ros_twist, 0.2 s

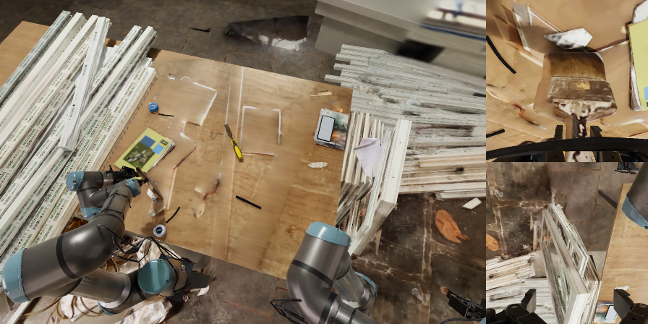R 197 -595 522, 48 1 -88, -1 100 0, 88. L 375 618 208, 48 -42 -77, 66 75 1, 35. Camera 60 33 1358, 41 11 -90, 27 -96 0

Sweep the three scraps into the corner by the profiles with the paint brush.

right_twist: {linear: {x: 0.000, y: 0.000, z: 0.000}, angular: {x: 0.00, y: 0.00, z: 0.00}}
right_gripper: {position: 0.088}
left_twist: {linear: {x: -0.047, y: 0.037, z: 0.002}, angular: {x: -0.02, y: -0.04, z: -0.16}}
left_gripper: {position: 0.000}
